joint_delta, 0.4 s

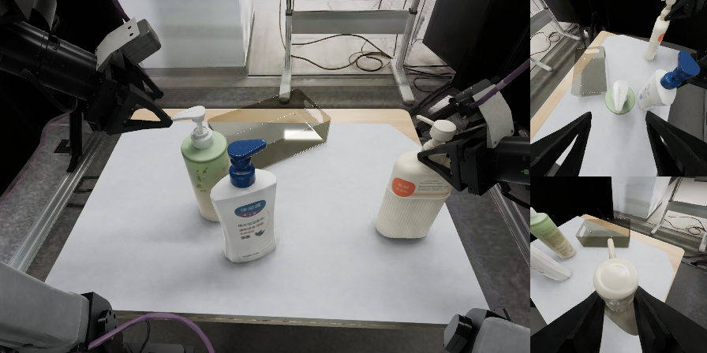R joints -30 65 41 -36 -52 -50, 280 -236 197, 66 53 -53, 61 -79 -5, 35. L joints 14 83 79 -75 46 75, 294 177 271, 30 -67 -68, -91 -41 0, 68. Camera -77 -2 543, 66 5 -75, 4 -100 -3

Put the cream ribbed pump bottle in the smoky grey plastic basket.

R496499700326469494465 L500500500500500500499
